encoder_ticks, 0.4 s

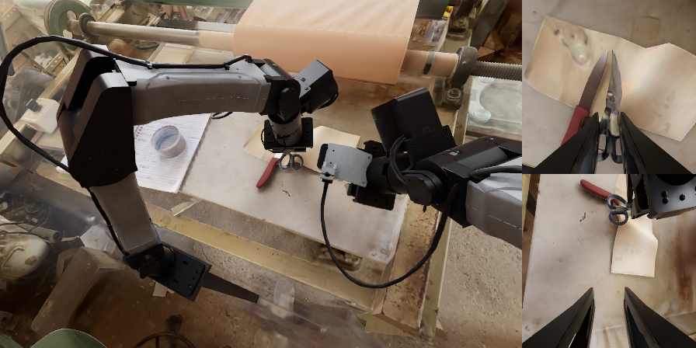R joints 42 96 64 -25 -10 -56, 289 -15 109, 28 49 -83, 93 9 37, 35. L joints -32 112 80 -50 -13 -51, 353 143 57, 24 12 -96, 35 -94 -3, 26. Camera 30 -38 571, 38 36 -85, 41 -89 -20
2530,3142,2779,1763,1930,1416,35,1682,3325,2963,1478,1900,1465,26

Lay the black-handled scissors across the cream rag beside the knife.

2522,3111,2777,1786,1919,1427,36,1674,3329,2983,1461,1881,1451,20
